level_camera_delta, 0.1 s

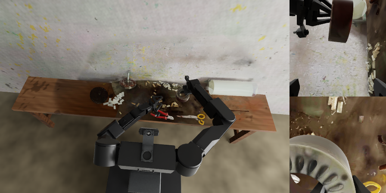R 347 1152 696, -1 99 14, 98 -2 20, 28. L 137 1160 632, 86 3 51, 6 99 -15, 85. Camera 1327, 1 87 50, 100 -1 0

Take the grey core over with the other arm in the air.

R470468513507488502472 L513507512506503503501
